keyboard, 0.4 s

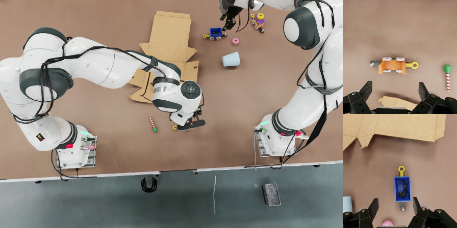R 276 1012 855, -28 96 -1, -6 -1 100, 69. L 52 1029 309, -1 100 1, -98 -1 -19, 89. Camera 1139, -1 95 31, 100 1 0

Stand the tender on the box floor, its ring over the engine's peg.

R> a2 f3 w4 L> d5 f3 s1
